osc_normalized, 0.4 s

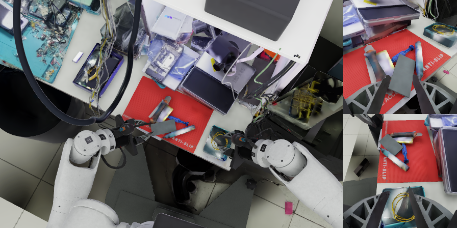R 360 -55 125, 11 66 -74, 99 -17 0, 33. L 336 195 74, 57 -59 -58, -71 -70 1, 37. Camera 129 41 1261, 23 8 -97, 31 -95 0

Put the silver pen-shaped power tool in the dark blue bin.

[0.000, 0.000, 0.000, 0.000, 0.000, 0.000, 0.22, 0.066, -0.395, -0.015, -0.007, -0.027, -0.171, 0.16]
